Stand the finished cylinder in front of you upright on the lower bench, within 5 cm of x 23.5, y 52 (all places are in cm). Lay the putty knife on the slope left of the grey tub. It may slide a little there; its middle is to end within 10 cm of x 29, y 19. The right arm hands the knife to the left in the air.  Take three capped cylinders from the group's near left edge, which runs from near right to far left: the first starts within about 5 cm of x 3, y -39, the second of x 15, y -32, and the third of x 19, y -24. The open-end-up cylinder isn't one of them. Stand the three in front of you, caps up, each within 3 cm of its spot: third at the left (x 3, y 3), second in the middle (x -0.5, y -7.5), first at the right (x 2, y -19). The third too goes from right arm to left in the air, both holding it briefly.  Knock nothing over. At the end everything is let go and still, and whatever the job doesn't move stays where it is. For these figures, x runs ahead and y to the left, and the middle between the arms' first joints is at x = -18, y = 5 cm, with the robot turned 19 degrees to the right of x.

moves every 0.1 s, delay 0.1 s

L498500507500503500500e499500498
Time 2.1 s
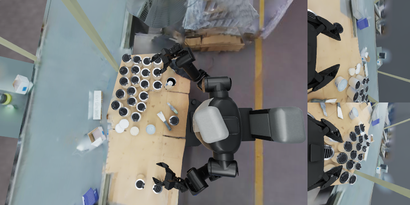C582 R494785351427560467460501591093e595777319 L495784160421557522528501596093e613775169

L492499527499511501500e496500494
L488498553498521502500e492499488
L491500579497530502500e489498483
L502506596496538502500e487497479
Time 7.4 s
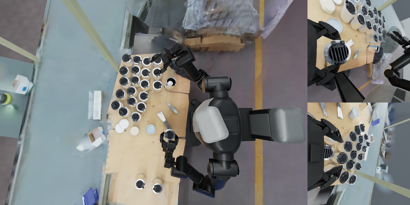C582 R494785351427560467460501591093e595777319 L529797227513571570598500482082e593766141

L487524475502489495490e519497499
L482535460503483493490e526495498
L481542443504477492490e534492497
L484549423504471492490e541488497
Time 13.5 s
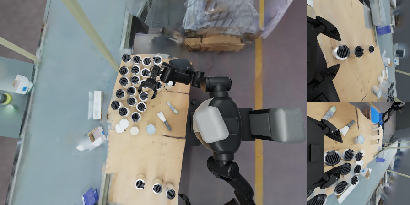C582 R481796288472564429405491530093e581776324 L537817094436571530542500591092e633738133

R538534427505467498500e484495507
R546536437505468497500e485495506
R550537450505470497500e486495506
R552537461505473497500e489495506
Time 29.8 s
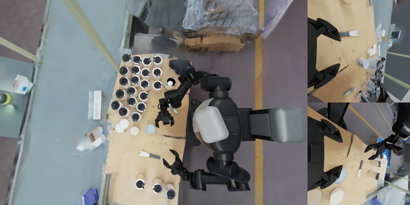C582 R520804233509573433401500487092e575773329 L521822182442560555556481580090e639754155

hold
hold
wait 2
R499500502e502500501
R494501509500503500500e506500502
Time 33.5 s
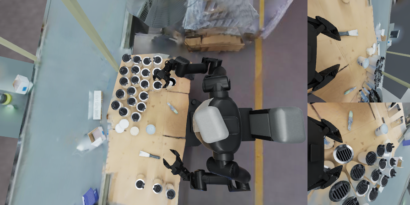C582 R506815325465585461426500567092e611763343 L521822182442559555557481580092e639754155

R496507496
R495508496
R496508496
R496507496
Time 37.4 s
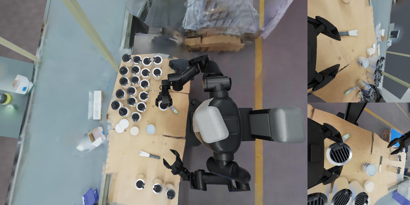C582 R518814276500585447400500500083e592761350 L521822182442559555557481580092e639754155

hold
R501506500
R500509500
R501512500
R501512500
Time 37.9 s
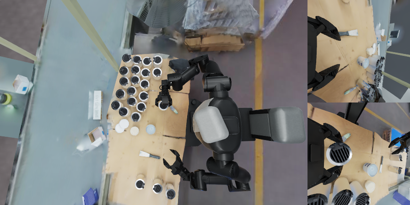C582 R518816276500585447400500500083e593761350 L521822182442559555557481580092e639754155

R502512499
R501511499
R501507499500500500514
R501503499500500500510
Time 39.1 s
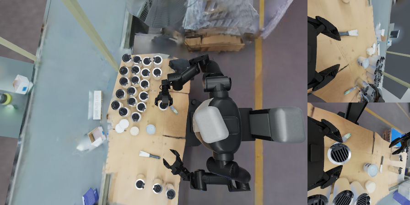C582 R518816277500585447400500500092e593761350 L521822182442559555557481580092e639754155

R500486504
R500487504
R499486504
R499486504
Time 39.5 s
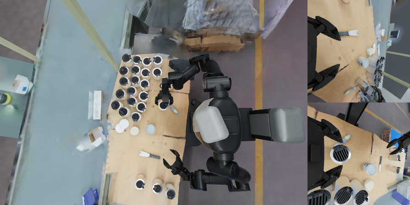C582 R518811278500585447400500500092e593760351 L521822182442559555557481580092e639754155

R499486504
R500486504
R500487504
R499487503
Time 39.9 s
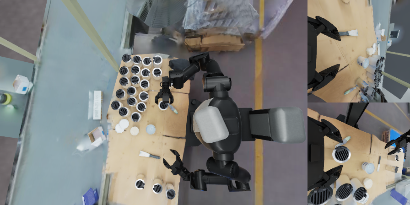C582 R518805280500585447400500500092e592759353 L521822182442559555557481580092e639754155

R499492502e494493507
R499497501e496494506
hold
hold
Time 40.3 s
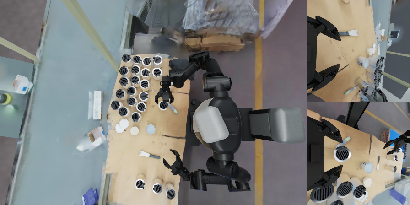C582 R518803280500585447400500500092e591757354 L521822182442559555557481580092e639754155

hold
R489502505501505500500e497503497
R460505519501517501500e491511488
R430507536501531502500e484520478
R417508548501540502500e477524470
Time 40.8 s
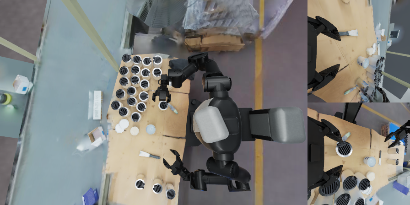C582 R508804286491586449401499517092e588760351 L521822182442559555557481580092e639754155

R423507548499541501500e473523466
R441506539497535499500e475518469
R465504525497522499500e482511479
R485501510499509500500e492504491
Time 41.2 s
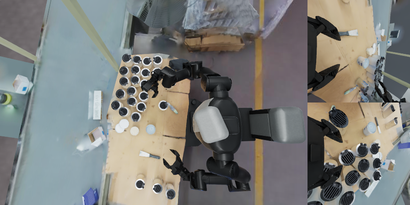C582 R481807303467585460423500563092e579768340 L521822182442559555557481580092e639754155

R496500503
hold
hold
hold
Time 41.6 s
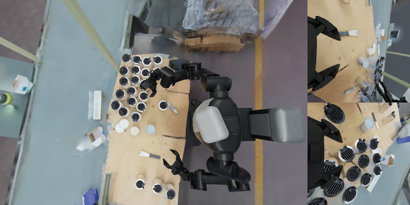C582 R479807305465585461426500567092e577769338 L521822182442559555557481580092e639754155

hold
R498505498
R496510495
R496512493
R496512493
R495512494
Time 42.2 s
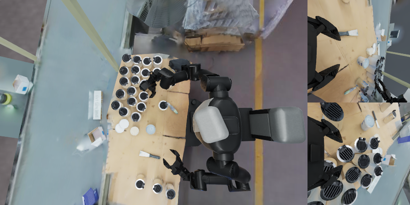C582 R478811303464585461426500567092e577770336 L521822182442559555557481580092e639754155

R495512494
R495512494
R495512493
R495512493
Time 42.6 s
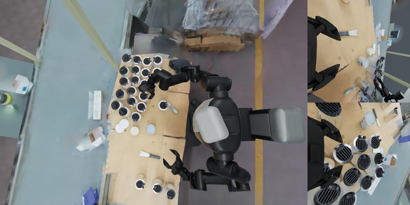C582 R475816301464585461426500567092e576771333 L521822182442559555557481580092e639754155

R495512493
R496512493
R496512493
R498507496499499500476
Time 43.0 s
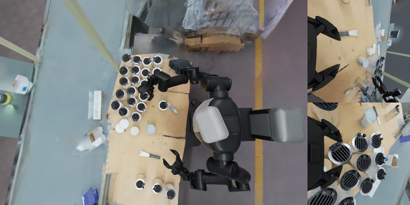C582 R473820299464585461426500567092e575772330 L521822182442559555557481580092e639754155

R499503498499499500476
R500501500500500500480
R500501500500501500487
R500496500500501500486
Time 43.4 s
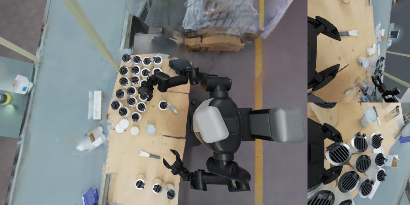C582 R473821298464585461426500567083e575773330 L521822182442559555557481580092e639754155

R500491500500500500486
R500486500
R498482500
R498482499
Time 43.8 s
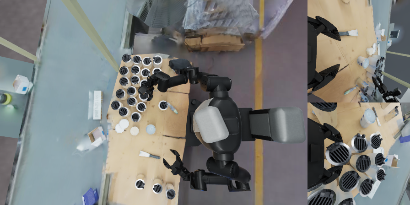C582 R474819298465585461426501567083e574772331 L521822182442559555557481580092e639754155

R498482499
R498482499
R497482499
R498482499
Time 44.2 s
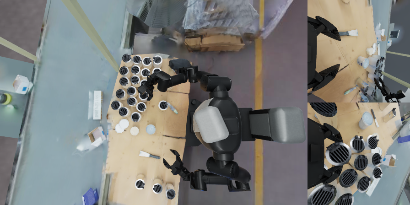C582 R474813298465585461426501567083e573771333 L521822182442559555557481580092e639754155

R498482499
R498482500
R498482499
R498482499
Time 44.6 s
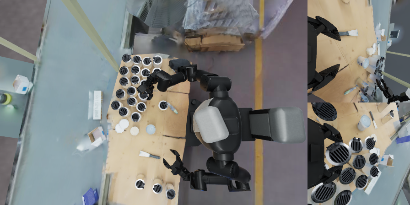C582 R474808298465585461426501567083e570769335 L521822182442559555557481580092e639754155

R498482499
R498482499
R498482500
R498482499
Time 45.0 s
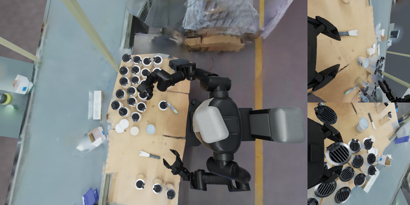C582 R474802298465585461426501567083e568767337 L521822182442559555557481580092e639754155

R498483499e491495502
R498483499
R499483499
R499482500
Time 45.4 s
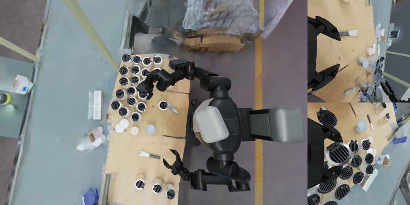C582 R473796298465585461426501567083e565765338 L521822182442559555557481580092e639754155

R498482500
R498482499
R498482499
R498483499
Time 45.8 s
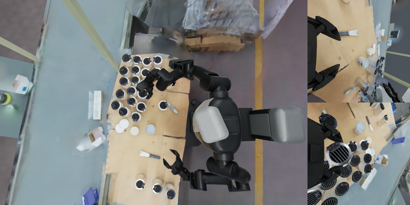C582 R473791298465585461426501567083e562762341 L521822182442559555557481580092e639754155

R498483500
R499489500e494490508
R499494500e497494506
R499497500
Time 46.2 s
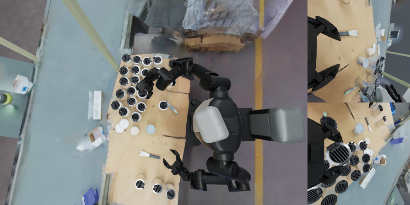C582 R473787298465585461426501567083e559759344 L521822182442559555557481580092e639754155

R499497499
R499497499
R499497499
R500498500
hold
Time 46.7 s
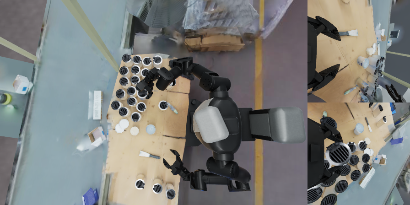C582 R473786298465585461426500567083e559758344 L521822182442559555557481580092e639754155

hold
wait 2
R504499491500497500490e498499500
R515498467501489501490e496498499
R533497438501478501490e493498497
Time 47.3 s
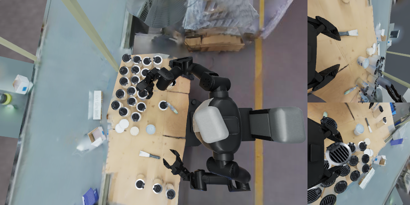C582 R474786295466585460424500564083e559758344 L521822182442559555557481580092e639754155

R555497418501468501490e492498496
R574498415501464501490e492498496
R586499423500463500490e492498497
R587499439500466499490e492498497
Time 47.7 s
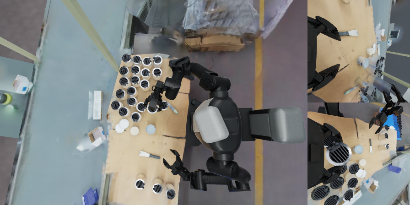C582 R498785264485585449404498526083e556757343 L521822182442559555557481580092e639754155

R575499459500473498490e493498497
R550500477500483498490e496498498
R521500491500493500490e498499500
R504500498
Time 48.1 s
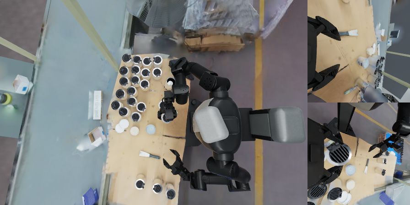C582 R523784249503585447400501495083e554757342 L521822182442559555557481580092e639754155

hold
hold
hold
R501505501e503501501
R503517503501498500490e513504505
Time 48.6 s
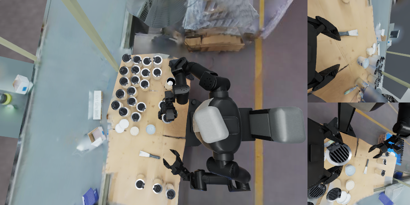C582 R523785249503585447400500494083e555757343 L521822182442559555557481580092e639754155

R507532507502497500490e525507509
R513545509503497499490e535508512
R521551510502496498490e541507514
R527550508500496498490e543503515
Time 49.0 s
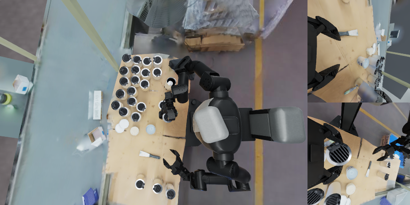C582 R526797251504586449401498489083e565759347 L521822182442559555557481580092e639754155

R530544507499496497490e540500514
R529534504499497497490e532498510
R520522503e520498506
R510510502e509499503
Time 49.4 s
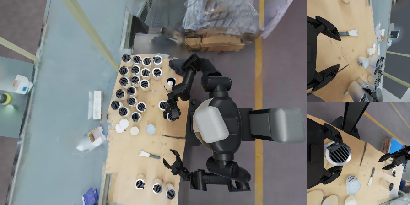C582 R536812253508585448401499484083e579759351 L521822182442559555557481580092e639754155

R503503501
hold
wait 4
R500504500
R500509500
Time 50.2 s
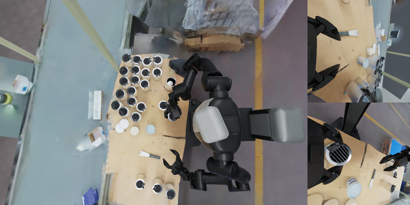C582 R538814253509585448401500484083e581759352 L521822182442559555557481580092e639754155

R500511500
R501511500
R502511499
R502511499
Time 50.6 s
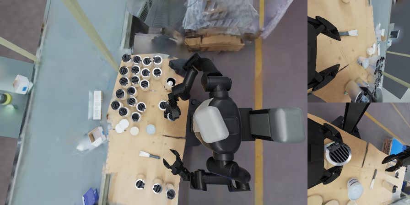C582 R537818253508585449401500484083e582759352 L521822182442559555557481580092e639754155

R502506499499499499514
R501502499499499499511
R500501500500500500509
R500502501501500500505
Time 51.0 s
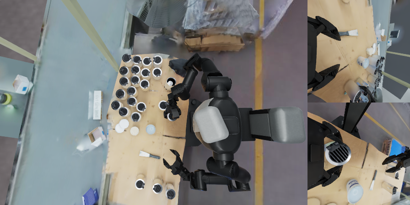C582 R538820253509585448402500483089e582759352 L521822182442559555557481580092e639754155

R500497503
R500492505
R499489507
R499489508
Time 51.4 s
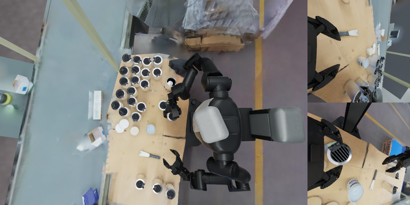C582 R537818254509585448402500483092e582758353 L521822182442559555557481580092e639754155

R500489508
R500489508
R499488507
R499488508
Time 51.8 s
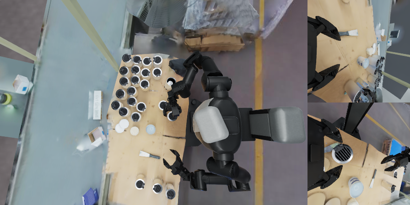C582 R537814257509585448402500483092e582756355 L521822182442559555557481580092e639754155

R499488508
R499489508
R500489507
R500489508
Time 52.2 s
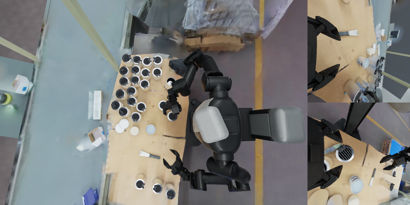C582 R536809260509585448402500483092e582754357 L521822182442559555557481580092e639754155

R500489508
R499490507
R500494504
R500498502
